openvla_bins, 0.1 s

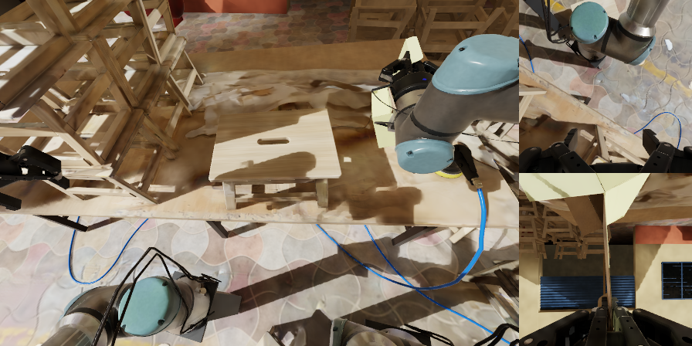R 361 -278 499, 28 -82 50, -95 -19 23, 6. L -435 44 417, 8 50 86, -88 44 -17, 88. Camera 750, -10 -53 -84

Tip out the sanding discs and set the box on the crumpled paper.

131 135 141 127 126 124 20 128 128 128 128 128 128 255
